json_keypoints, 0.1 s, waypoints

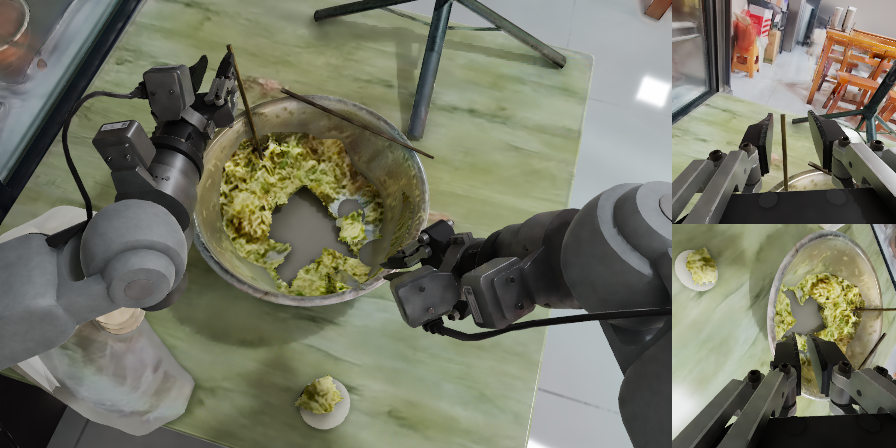R 442 -135 222, 10 59 -80, 49 67 55, 14. L 587 163 248, 92 30 -24, 36 -89 26, 29. Camera 166 -211 864, 41 21 -89, 45 -89 0
{"right": {"points": [429.9, -205.3, 319.0, 433.3, -146.2, 213.2, 449.9, -123.5, 231.8]}, "left": {"points": [475.9, 127.3, 276.5, 595.6, 141.5, 254.6, 577.8, 185.5, 241.6]}}

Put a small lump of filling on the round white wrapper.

{"done": true}
